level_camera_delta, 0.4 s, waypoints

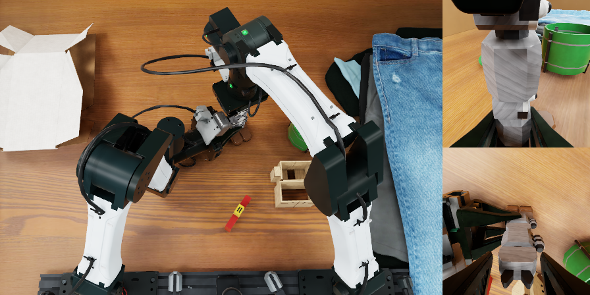R 56 739 346, -1 100 2, 88 0 47, 45. L 52 826 339, 86 18 48, 49 1 -87, 27. Camera 866, 2 95 32, 100 -2 0

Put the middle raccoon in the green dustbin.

R501500497499500499486 L500500500500500500494
